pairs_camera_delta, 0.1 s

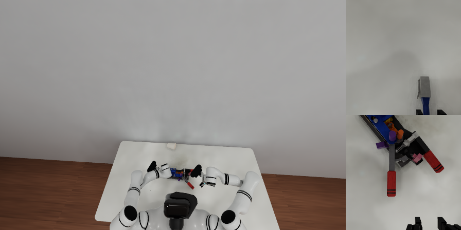R 234 520 1078, 5 52 85, 70 -63 34, 30. L -158 529 1267, -30 50 82, 48 -66 58, 30. Camera 1338, 0 -66 -75

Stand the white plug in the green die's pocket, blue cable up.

R: position x=+0 y=+0 z=+0 grip=+1 | L: position x=-2 y=+6 z=+6 rotation rx=-0.1 ry=-0.1 rz=+0.1 grip=+1
